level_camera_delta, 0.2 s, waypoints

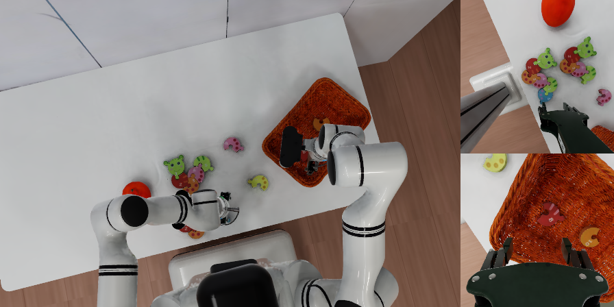R 223 1280 163, 0 100 1, 14 -1 99, 62. L -8 1362 23, 13 99 0, 15 -2 99, 55. Camera 1417, 0 99 13, 100 0 0

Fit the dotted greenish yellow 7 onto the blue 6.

R500500500500500500501 L525496518504472495508
